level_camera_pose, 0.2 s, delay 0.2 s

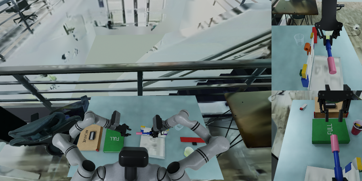R 88 952 349, -50 87 1, 2 -1 100, 16. L -77 934 354, 70 71 -3, -3 -1 -100, 33. Camera 1233, -2 78 62, 100 3 0
R522738337450587501502499600016 L481734338570571497497499400033

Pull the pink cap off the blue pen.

R522738337450586501501499600000 L484733339570571498497500400034
